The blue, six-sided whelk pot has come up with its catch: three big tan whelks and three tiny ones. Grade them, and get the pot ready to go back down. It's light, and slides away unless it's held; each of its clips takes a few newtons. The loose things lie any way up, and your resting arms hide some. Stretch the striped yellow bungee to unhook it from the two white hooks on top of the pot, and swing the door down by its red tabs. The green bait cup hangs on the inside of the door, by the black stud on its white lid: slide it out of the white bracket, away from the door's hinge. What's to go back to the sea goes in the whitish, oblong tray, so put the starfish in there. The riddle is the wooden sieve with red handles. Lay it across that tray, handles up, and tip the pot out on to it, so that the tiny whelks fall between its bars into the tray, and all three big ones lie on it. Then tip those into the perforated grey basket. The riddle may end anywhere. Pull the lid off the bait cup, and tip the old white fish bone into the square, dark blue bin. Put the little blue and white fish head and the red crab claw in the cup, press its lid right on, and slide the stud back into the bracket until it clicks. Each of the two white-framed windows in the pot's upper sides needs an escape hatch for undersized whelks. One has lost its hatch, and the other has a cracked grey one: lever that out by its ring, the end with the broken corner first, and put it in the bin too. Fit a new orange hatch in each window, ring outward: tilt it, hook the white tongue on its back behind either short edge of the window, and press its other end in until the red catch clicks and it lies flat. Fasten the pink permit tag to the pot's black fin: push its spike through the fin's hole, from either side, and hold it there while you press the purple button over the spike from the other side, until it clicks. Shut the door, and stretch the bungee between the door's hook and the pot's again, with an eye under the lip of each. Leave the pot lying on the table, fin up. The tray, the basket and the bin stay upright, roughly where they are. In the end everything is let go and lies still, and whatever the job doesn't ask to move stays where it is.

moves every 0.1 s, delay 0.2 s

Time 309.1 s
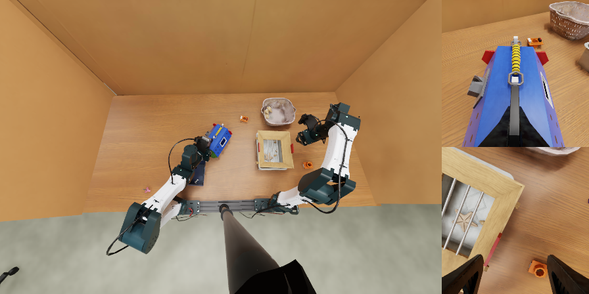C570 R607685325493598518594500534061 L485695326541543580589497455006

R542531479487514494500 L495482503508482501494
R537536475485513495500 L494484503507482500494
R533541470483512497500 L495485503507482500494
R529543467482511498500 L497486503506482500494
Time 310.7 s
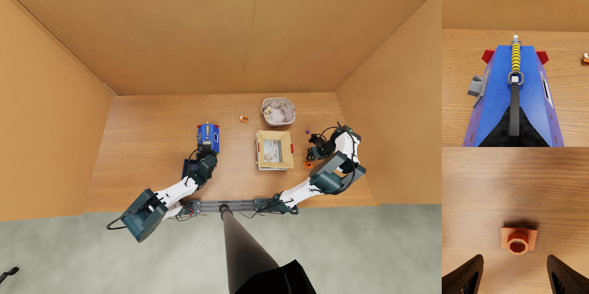C570 R629715307498599488600503509061 L480698325497536593600500503006

R502514486493502499500 L509500502500504502494
R501513486493502500500 L509503502500505502494
R502513486494502500500 L510505501500506502494
R502512487494502500500 L510505500499506502494
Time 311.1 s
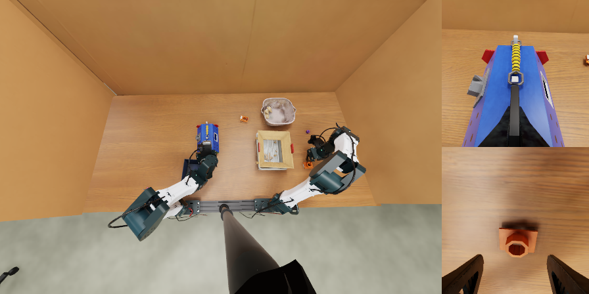C570 R629716306498599487600503509061 L480698325495535594600500505006

R501510488495502500500 L511505499498507502494
R501506493497502499500 L512505499497508502494
R501503497 L511505499497508503494
L512505499497508502494
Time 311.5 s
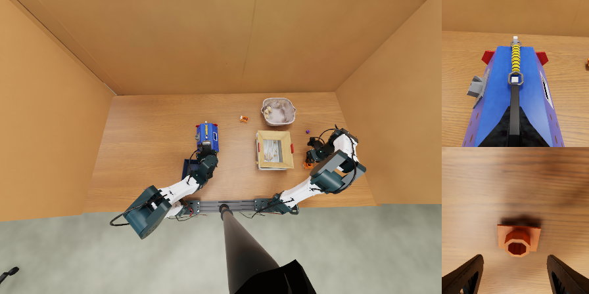C570 R630718303498598483600504507061 L480698326494533594600500506006

L512505499497508502494
L512505499497508502494
L512505499497508502494
L512505499497508502494
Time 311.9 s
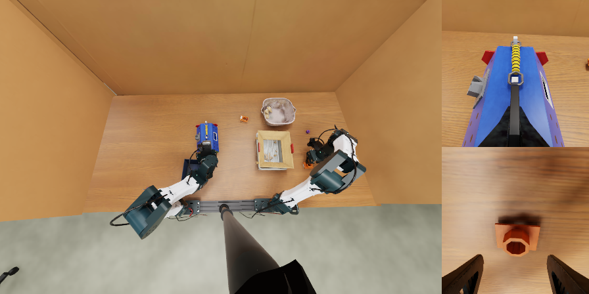C570 R630719303499598482600502506061 L480698326494533594600500506006

L512505499497508502494
L512505499497508502494
L512505499497508502494
L512505499497508502494
R500504497500500496500 L509504499498506502494
R501508494500501492500 L506503500498504501494
R500504493499501493500 L503503500499502501494
R501494497500500494500 L501502501499501500494
R504492501502500495500 L502502501
R503495502502500496500 L503502500499503501494
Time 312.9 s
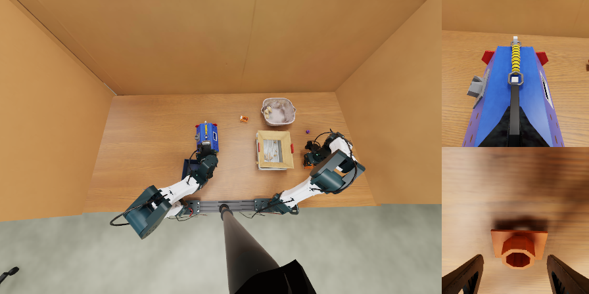C570 R630724300501598480600500505061 L479698326493533594600499508006

R502497501502499496500 L504503500499504502494
R501496502502499497500 L504503500498504503494
R501496501501499497500 L505503501498504503494
R502497502502499497500 L505503501498504503494
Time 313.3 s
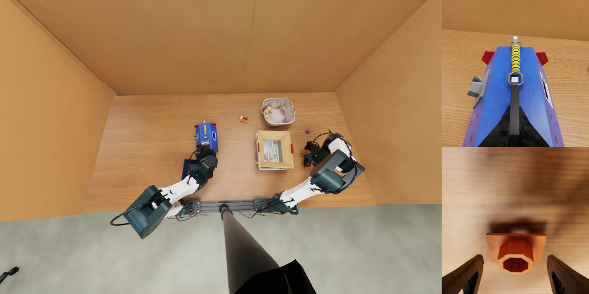C570 R630726300503598480600498505061 L479698326492532594600497509006

R501499501502499497500 L506503501498505503494
R501500501 L506503501498505503494
R501498501 L506503501498505503494
R501495502 L506503501498505503494
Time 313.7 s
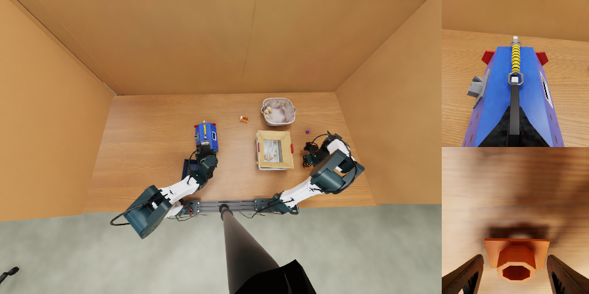C570 R630728300504598481600497505061 L479698326492532594599497510006

R501494501 L506503500498505503494
R502494502 L506503500498505503494
R502494502 L506503501498505503494
R502494502 L506503501498505503494
R502494502 L506503501498505503494
R501494502 L506503500498505503494
R501494502 L506503500498505503494
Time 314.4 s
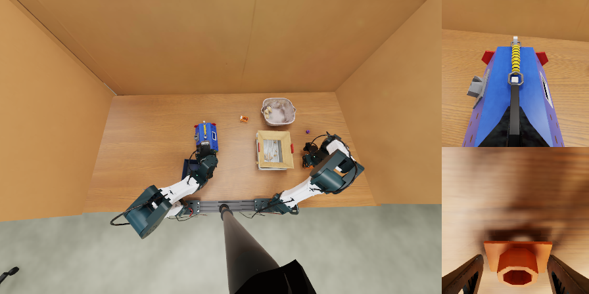C570 R630728300504598481600497505061 L478698326492532594599497510006

R501496502 L506503501498505503494
L506503500498505503494
L506503500498505503494
L506503500498505503494
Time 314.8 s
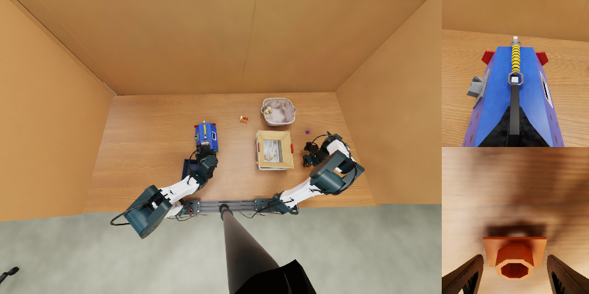C570 R630727300505598482600495505061 L478698326492532594599497510006

L506503500498505503494
R500500500500500501460 L506503500498505503494
R500500500500500501460 L506503501498505503494
R500500500500500500460 L506503501498505503494
R500500501500500500460 L506503500498505503494
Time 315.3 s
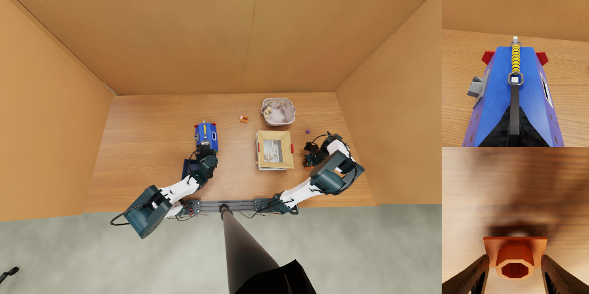C570 R630727300505598482600495505050 L478698326492532594599497510006

R500500501500500500460 L506503500498505503494
L506503501498505503494
L506503500498505503494
L506503500498505503494
L506503500498505503494
L506503501498505503494
L506503500498505503494
L506503500498505503494
L506503500498505503494
L506503500498505503494
L506503500498505503494
L506503500498505503494
L506503500498505503494
L506503500498505503494
R500500500500500500514 L507503501497505504494
R500500500500500500509 L508504501497505505494
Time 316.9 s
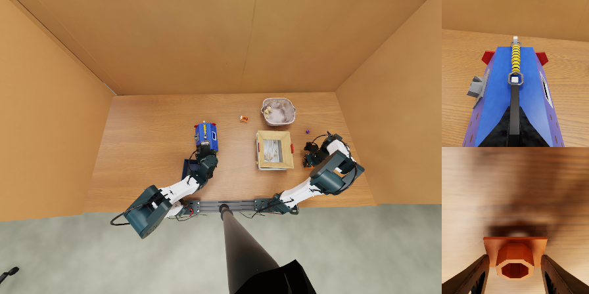C570 R630727300505598482600495505050 L478698326492532594599497510006

R500498500500500500507 L510504502497505506494
R500497501 L511503503497505507494
R501497502 L511503502497505507494
R501497501 L510503501497506506494
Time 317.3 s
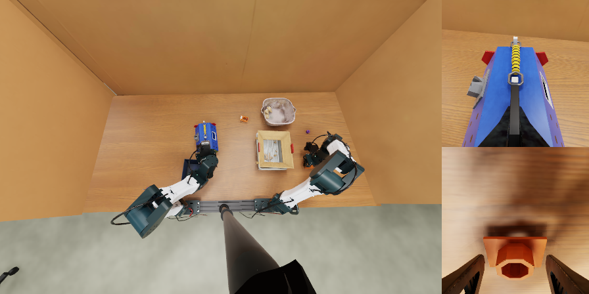C570 R630727300506598482600495505059 L479698326490532594599498511006

L510503501497506505494
L510503501497507505494
L510503501497507505494
L510503501497507505494
